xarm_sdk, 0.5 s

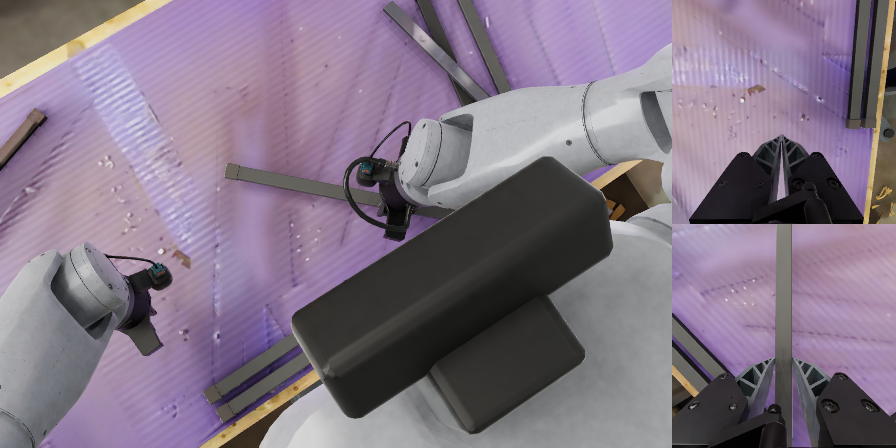R 241 -145 55, 18 18 -97, 72 -69 1, 20. L 283 223 84, 1 -9 -100, -100 -3 0, 0. Camera 59 53 1147, 17 -11 -98, -54 -84 0
right.set_servo_cartesian([241.2, -145.0, 54.9, 179.6, -14.6, 46.2])
right.set_gripper_position(203)
left.set_servo_cartesian([282.9, 223.4, 84.5, -179.7, -5.1, -88.3])
left.set_gripper_position(0)

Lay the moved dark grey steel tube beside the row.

right.set_servo_cartesian([200.2, -60.9, 48.6, 179.9, -15.2, 74.9])
right.set_gripper_position(0)
left.set_servo_cartesian([282.8, 223.4, 84.4, -179.8, -5.1, -88.3])
